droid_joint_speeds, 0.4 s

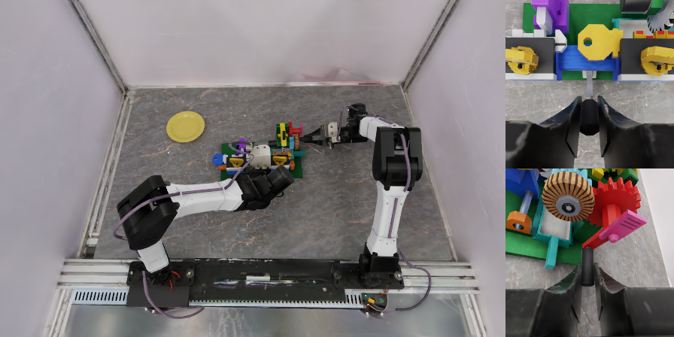R joints -2 130 86 -35 -77 -109, 451 -154 61, 6 97 -22, 87 6 49, 15. L joints -61 100 62 -20 -47 -50, 283 15 90, 81 3 -58, 5 -100 2, 20. Camera -160 0 962, 48 4 -88, 2 -100 -3

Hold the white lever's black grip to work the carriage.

[0.00, 0.00, 0.00, 0.00, 0.00, 0.00, 1.00, 0.11, 0.12, 0.28, -0.42, 0.32, -0.07, 1.00]
